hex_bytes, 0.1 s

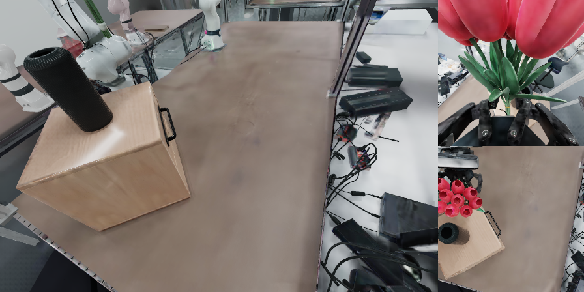R -285 -20 489, -22 67 -71, -98 -18 13, 37. Camera 652, -9 74 66, 99 12 0

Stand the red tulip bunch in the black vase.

8EF91B84D7BF88B8B5FFF
